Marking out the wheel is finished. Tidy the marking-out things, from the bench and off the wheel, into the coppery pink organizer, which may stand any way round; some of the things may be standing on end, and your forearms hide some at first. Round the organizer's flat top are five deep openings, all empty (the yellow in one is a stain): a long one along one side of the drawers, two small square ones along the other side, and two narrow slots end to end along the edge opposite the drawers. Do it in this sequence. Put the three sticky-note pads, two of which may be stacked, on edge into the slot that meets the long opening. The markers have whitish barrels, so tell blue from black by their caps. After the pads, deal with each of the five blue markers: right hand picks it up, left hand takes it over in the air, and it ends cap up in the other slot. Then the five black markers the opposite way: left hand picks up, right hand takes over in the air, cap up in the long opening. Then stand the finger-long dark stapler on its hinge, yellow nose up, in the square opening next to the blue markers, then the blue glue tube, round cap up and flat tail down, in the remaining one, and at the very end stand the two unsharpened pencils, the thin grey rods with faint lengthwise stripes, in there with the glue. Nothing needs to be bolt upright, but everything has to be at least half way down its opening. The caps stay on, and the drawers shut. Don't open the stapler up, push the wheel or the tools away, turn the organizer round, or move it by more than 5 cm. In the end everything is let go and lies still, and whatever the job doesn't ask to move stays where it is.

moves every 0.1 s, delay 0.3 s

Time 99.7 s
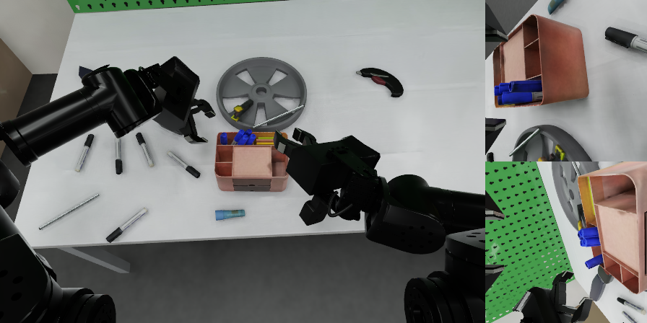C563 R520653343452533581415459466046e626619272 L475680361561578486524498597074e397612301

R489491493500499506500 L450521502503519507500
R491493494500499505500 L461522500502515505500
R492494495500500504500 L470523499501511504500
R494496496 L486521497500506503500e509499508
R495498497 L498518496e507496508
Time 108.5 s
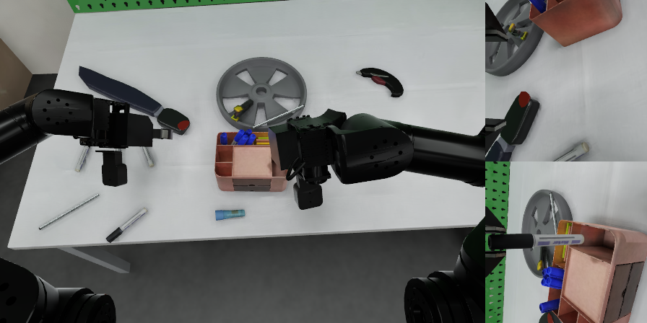C563 R520659348484571569402499478018e611620297 L443681361535583543407530520075e380601282

L473518502487472511500
L476519502489475510500
L480520502491480509500
L489521502495489505500
L495521502498497501500
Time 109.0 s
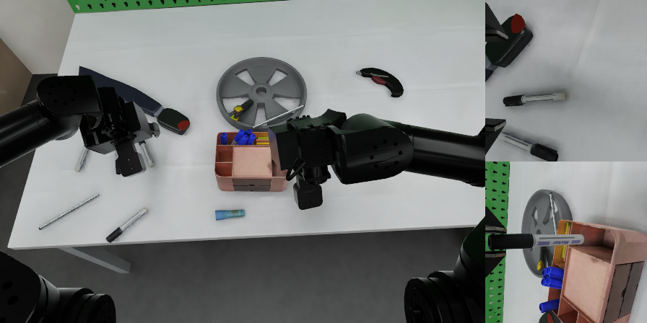C563 R520659348484571569402499478018e611620297 L428689362497595530406508466075e384604287

L498514500
L498506499e501507499
Le500505498
hold
hold
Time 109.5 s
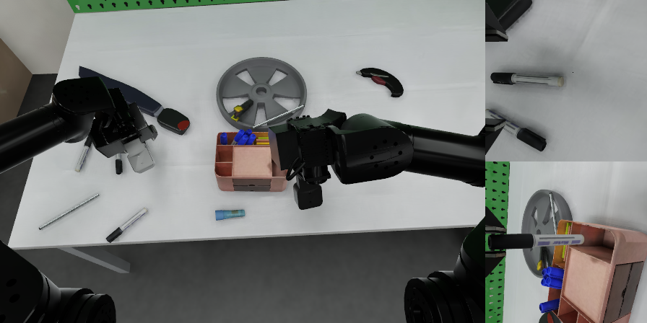C563 R520659348484571569402499478018e611620297 L424696363488597523412500453075e387608291

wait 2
R499507502500499500490
R499514503501498500490
R500534501
R501550499
R501555500495500500490
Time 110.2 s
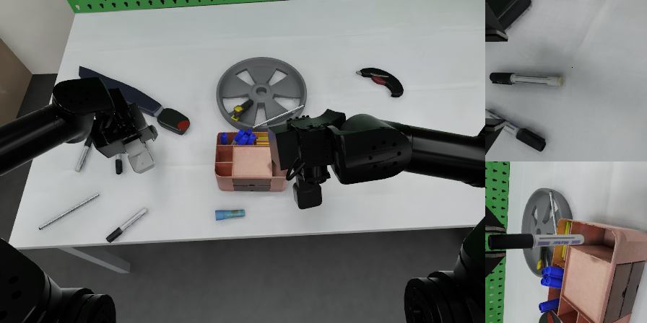C563 R519660349483570569403499477018e611621297 L424697363488597523412500453075e387609291

R499549502492500500490
R499530508491500500490
R497517509490500500490
R497504512492500501490
R497500512494500501490
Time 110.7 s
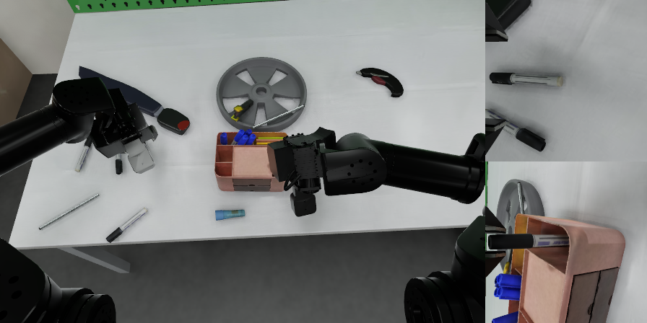C563 R520682351483574564403498477018e609627294 L424697363488597523412500453075e387609291

R498499509494500500490
R498499508495500500490
R498498505
R499498503
hold
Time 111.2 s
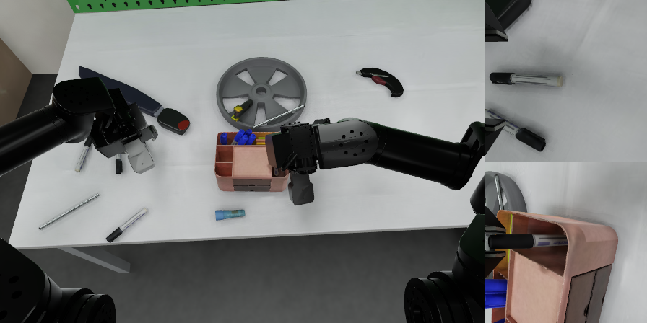C563 R519686355482583553403494477018e605627298 L424697363488597523412500453075e387609291

hold
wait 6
R500500500500500500528 L500506501500500500465
R500500500500500500528 L500512501500501500465
R500500500500500500524 L500525502500502500475
R500500500500500500508 L499535503500502501492
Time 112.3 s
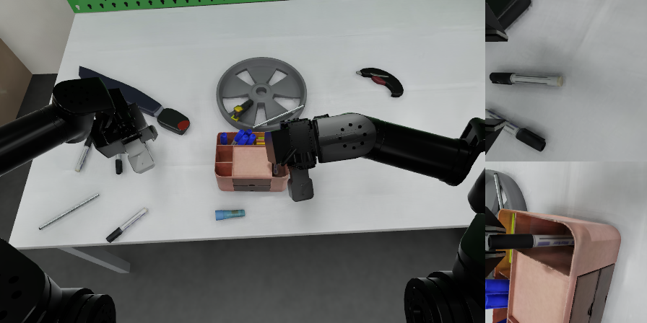C563 R518686356482583552403494477019e605626299 L424697363488597523412500453070e388609291

R500490498 L499535502
R501481496 L499530501
R497462496497500504500 L499520501
R495449495493500508500 L499514500
R492445499492500511500 L500507500
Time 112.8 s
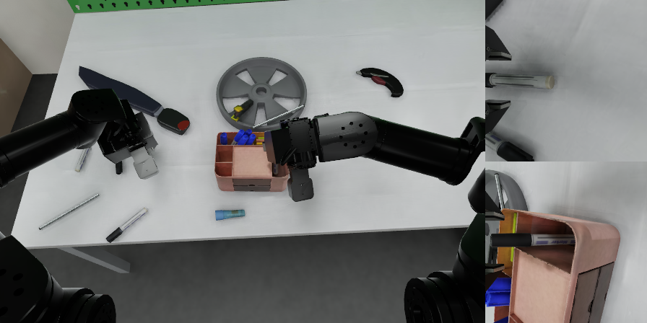C563 R518682355482583552403493477045e605625300 L423710366488596524411500455040e392614294

R492451500492500511500 L500503500
R494467501494500508500
R497479502496501505500
R500492500
R501497501
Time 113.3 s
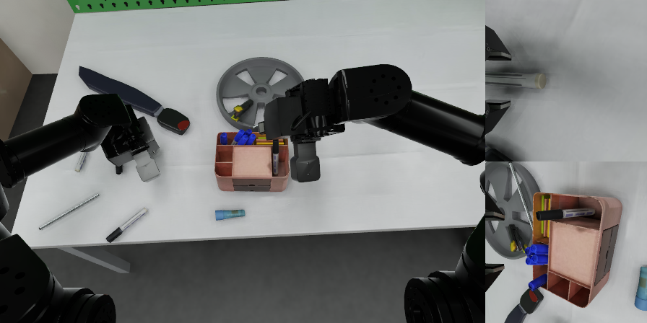C563 R514661352468586540405475479045e607619302 L423714366488596523411500455040e394616296

hold
hold
hold
L500500500500500500460
L500500500500500500460
L500500500500500500472
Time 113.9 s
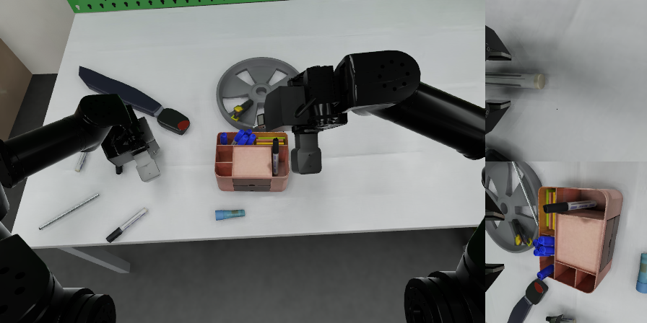C563 R513657352466586538406472480045e607617303 L423714366488596523411500455040e394616296

L500500500500500500487
L500500500500500500487
L500500500500500500487
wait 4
L500490500
L500481500
L507466500503503500490
L514457499506506500490
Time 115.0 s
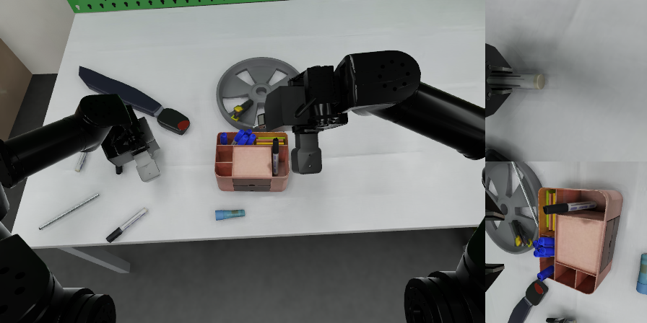C563 R513657353466586538406472480045e607617303 L423714365488596523411499455014e393615295

L530459494512511500490
L541466491517515500490
L550472484517518500490
L549475483517517501490
L549477482517517501490
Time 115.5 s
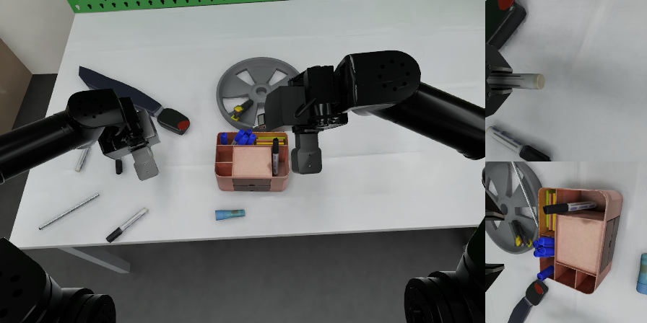C563 R513657353466586538406472480045e607617303 L430698365489592536406502465014e388610291

L549479481517518501490
L548480480516518501490
L548482480516517501490e503514498
L550483481517517501490e506517501
L551484481516518500490
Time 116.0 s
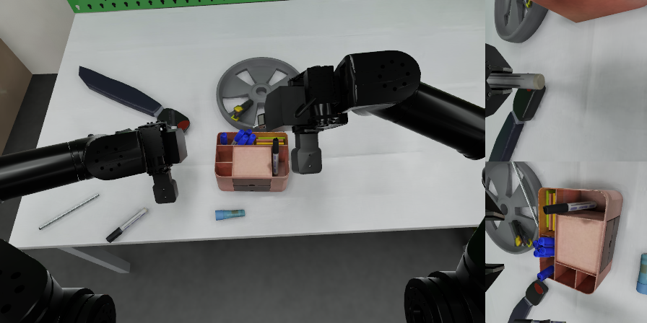C563 R513657353466586538406472480045e607617303 L454684359502575566400505497014e385611287

L551485481516518501490
L550486481517517501490
R495494500498500503500 L544491482515515501490
R489488501496500506500 L538494484512514501490
R477479505492499511500 L526497489508510501490
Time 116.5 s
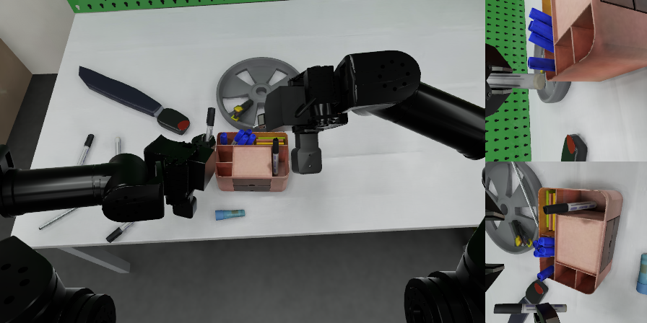C563 R513657353466586538406472480045e607617303 L481673352525547585405496531014e389617289

R467474506488499515500 L517499493505506501490
R468494509493500510500 L507501496502502501490
R473518510498499504500 L502501498e500505497
R481524504 Le499504496
R487517501
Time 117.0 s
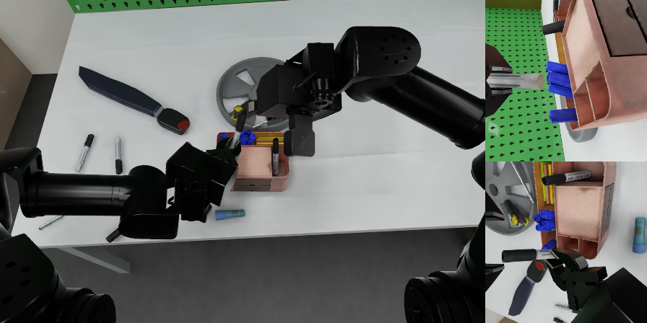C563 R505650355454584527411456485045e603617306 L493671348538536586411490544014e394621293

R493507500
R496503499
R498501498
R498501498
R498501499
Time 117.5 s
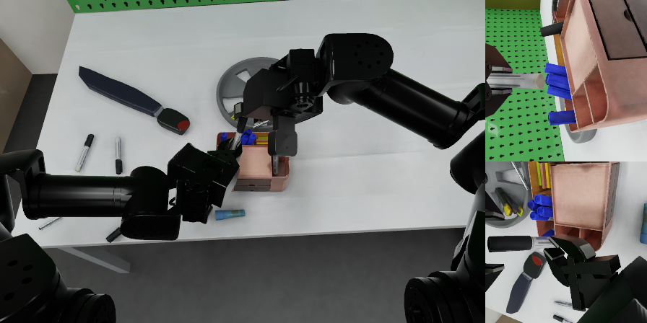C563 R499657357452584526412454486045e598620308 L493672347537536586411489544014e394623292

R498500499
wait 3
R500500499500500500460
R500500500500500500460
R500500500500500500466
R500500500500500500482
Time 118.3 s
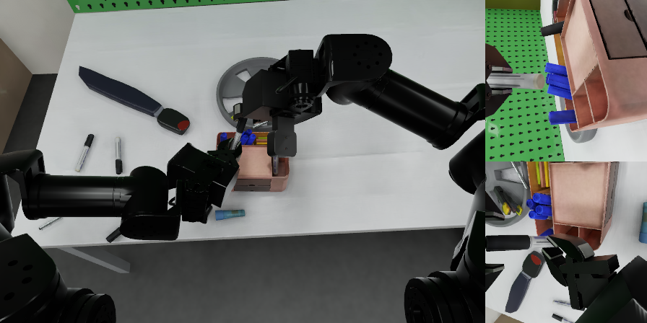C563 R498657357452584526413454485034e597620308 L493671347537536586411489544014e394623292

R500500500500500500482
R500500500500500500482
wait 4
R500500500 L500500500500500500540
R500500500 L500500500500500500540
L500500500500500500540
L500500500500500500535
R500500500 L500500500500500500523
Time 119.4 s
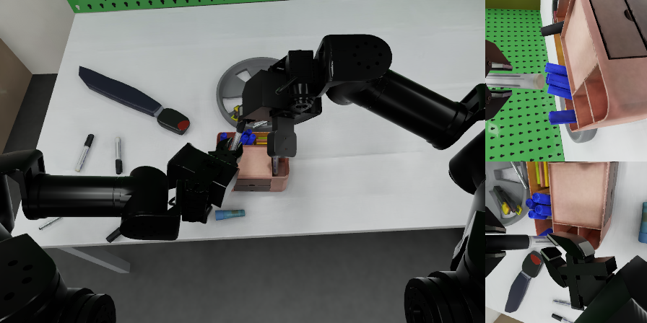C563 R498658357452584526413454485018e597620308 L493671347537536586411489544029e394623292

L500500500500500500513
hold
hold
hold
hold
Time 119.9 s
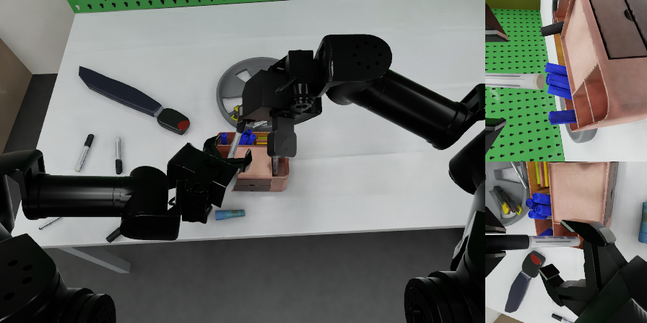C563 R498658357452584526413454485018e597620308 L493671347537536586411489544074e393622292

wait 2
L497497493
L493494485
R504498498503500498490 L479495480497498500500
R507497495505499497490 L467497478493496500500
R515493488510496494490 L455505495488492501500
R523491484515495491490 L450511511485490501500
R529488480519494490490 L445510523486489501500
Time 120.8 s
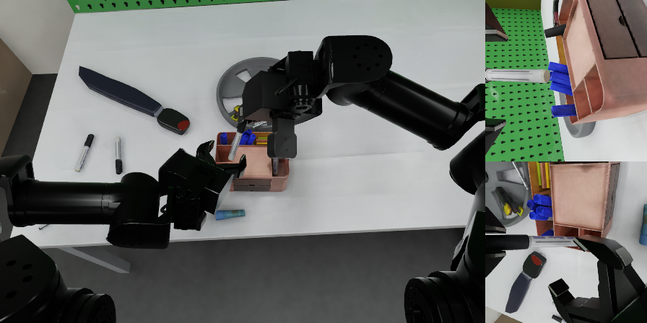C563 R499657356453584527412456483018e599620308 L488669342536538585410491542075e389620288

R533487478521493489490 L443510525486488502500
R534487477521493488490 L443511525486488502500
R533487477520494487490 L444510525486488502500
R528492480517495490490 L443510524486488502500
R523496484514496492490 L444510525486488502500
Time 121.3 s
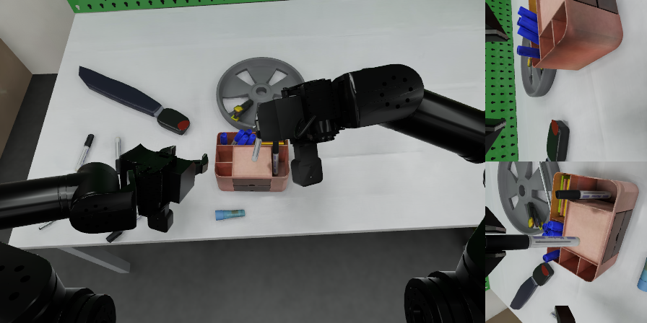C563 R510651347461579548410478463018e609617301 L463676345522562575404501528075e380609277

R515505491507498495490 L443510525485488502500
R506512496 L443510525485488502500
R502510499 L443510526486488502500e504502510
R501505499 L445511525485488502500e508505515
L447513522484487501500
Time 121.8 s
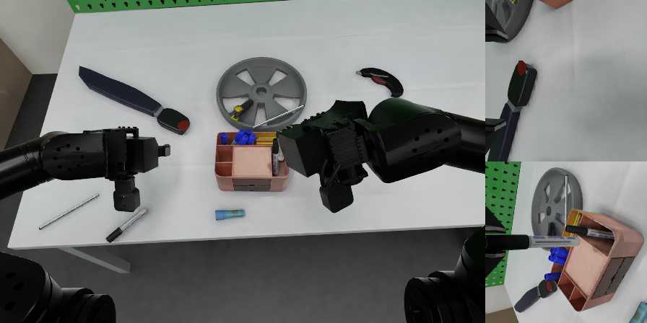C563 R520649340467570563411500454018e618614293 L433684355506584554400504506075e378604276

L447513522485488501500
L455513521488490501500
L463514518490492501500
L481517511494495500500
L492517507
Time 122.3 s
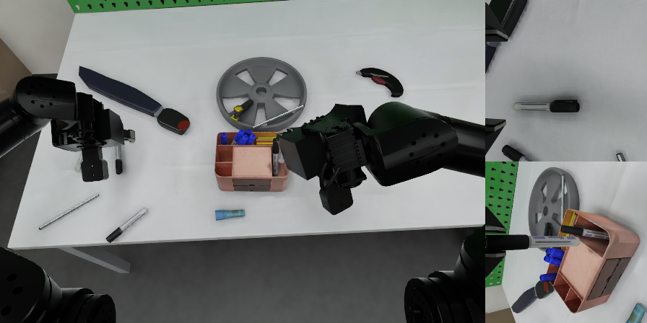C563 R520651340467570563411500454018e618614292 L410690363497595532401502488075e382605284

L500511502
L500505499
hold
hold
R500507500
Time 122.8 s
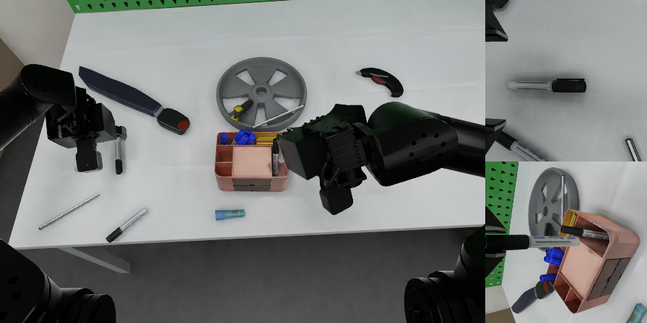C563 R520651340467570563411500454018e618615292 L403697367496597525402501482075e387607291

R501514500
R501531499
R501543499500501501490
R501555497
R501560496
R503554502493500499490
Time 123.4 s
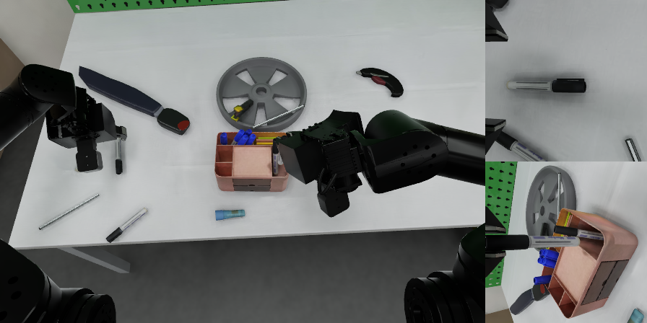C563 R520658341467569564411500454018e618618290 L403697367496597525402501482075e387607291

R502544509490500500490
R503524518490501501490
R502513518489500501490
R501502518493500500490
R500498517495500500490
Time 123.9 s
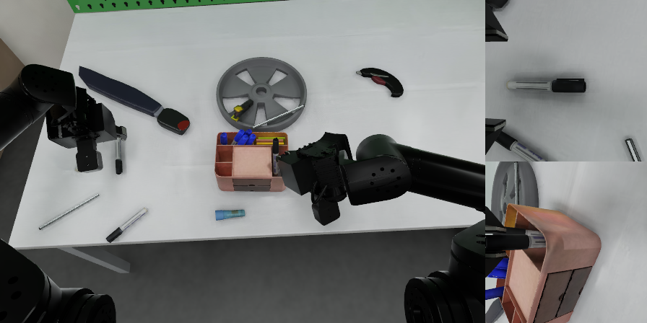C563 R522683343467575557411496455018e616625287 L403697367496597525402500482075e387607291

R498497511496499501490
R500496511497500501490
R499497506
R498497504
R498498501
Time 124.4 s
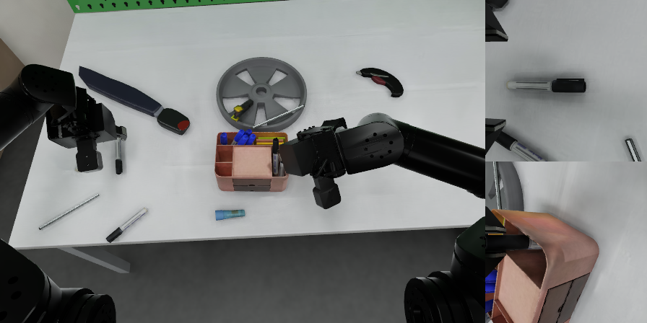C563 R523686349467582547411489456018e613624291 L403697367496597525402500482075e387607291

R499498501
R499498501
R499498501
hold
hold
hold
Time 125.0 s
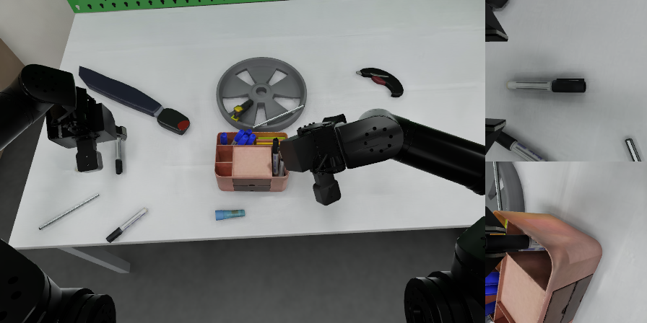C563 R523685351467582547411489456018e613624292 L403697367496597525402500482075e387607291

hold
R500500500500500500528 L499506501500500500465
R500500500500500500528 L497512502500499501465
R500500500500500500524 L495524504500498501475
R500500500500500500508 L495533506500498500492
R501491498 L496534504
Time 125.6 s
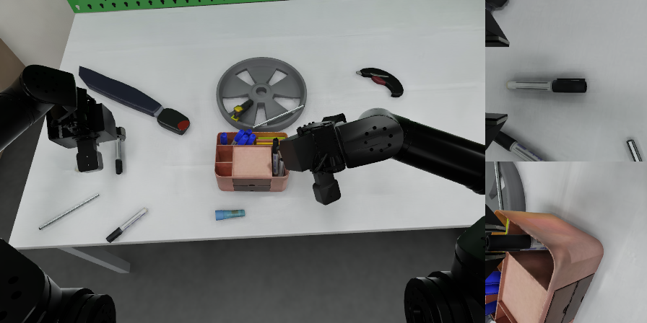C563 R523685351466582547411489456029e613624292 L402698368495597526402500481057e388608292

R502481497 L497530502
R494466494505498505500 L499520501
R486456491511497510500 L499514500
R482460487513496513500 L500506501
R481470486512496513500 L500502500
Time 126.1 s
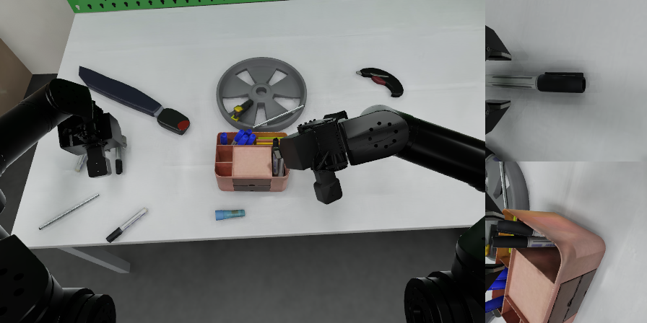C563 R522680350465581547411488455045e614623292 L401712370495596526402500479040e393613296

R487483489509498509500
R492490491505499506500
R498497495
R500500498
hold
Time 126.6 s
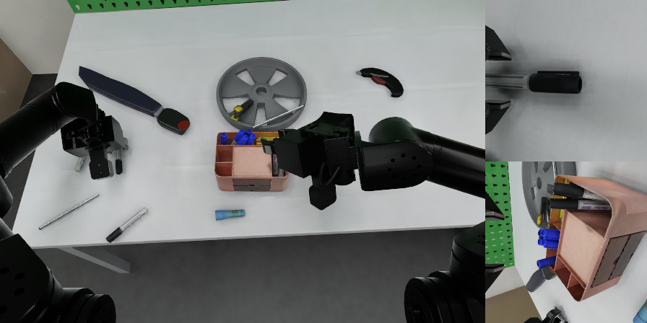C563 R513663345448561559417480447045e619621286 L401714370494597525402500479040e395615297

hold
L500500500500500500460
L500500500500500500460
L500500500500500500472
L500500500500500500487
